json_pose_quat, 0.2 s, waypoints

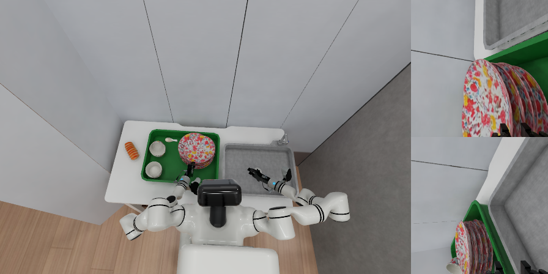R 308 -198 183, 55 70 -45, -28 -35 -89, 28. L 341 148 145, 83 -23 -50, -53 -4 -85, 21. Camera -120 48 1435, 46 3 -89, 6 -100 0
{"right": {"position": [0.308, -0.198, 0.183], "rotation": [0.497, -0.803, 0.281, -0.172], "gripper": 0.028}, "left": {"position": [0.341, 0.148, 0.145], "rotation": [0.265, -0.586, 0.640, -0.421], "gripper": 0.021}}

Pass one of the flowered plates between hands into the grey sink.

{"right": {"position": [0.307, -0.198, 0.183], "rotation": [0.496, -0.804, 0.280, -0.172]}, "left": {"position": [0.354, 0.145, 0.139], "rotation": [0.265, -0.586, 0.639, -0.422], "gripper": 0.020}}
